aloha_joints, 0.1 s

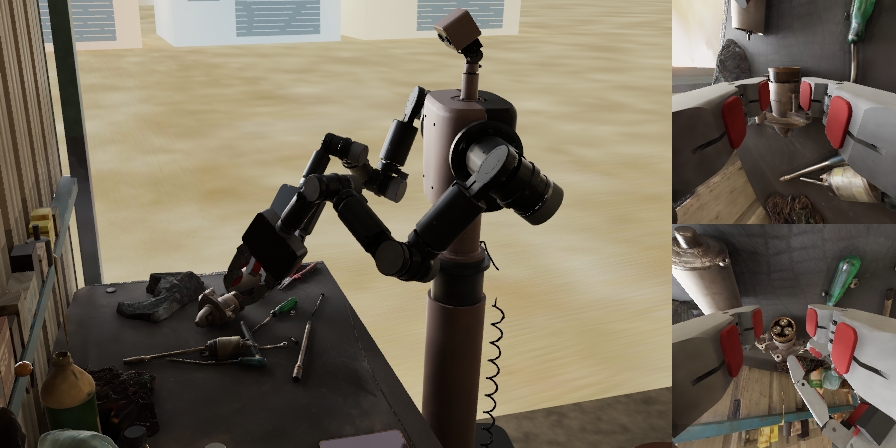R joints -67 100 -146 105 2 -87 15, 522 -55 74, 47 44 -77, -69 72 0, 64. L joints -127 -98 143 -87 -17 77 71, 576 55 81, 44 -44 -78, -58 53 -62, 45. Torso joints 79. Base. Camera 468 1687 856, -8 -94 -34, -100 8 0
[-2.216, -1.711, 2.500, -1.517, -0.288, 1.346, 1.236, 0.43, -1.175, 1.753, -2.541, 1.828, 0.040, -1.520, 0.265, 0.60, 0.079, 0.000, 0.000, 0.000]

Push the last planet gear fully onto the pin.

[-2.280, -1.725, 2.484, -1.471, -0.318, 1.392, 1.230, 0.24, -1.157, 1.753, -2.512, 1.749, 0.083, -1.457, 0.222, 0.45, 0.079, 0.000, 0.000, 0.000]
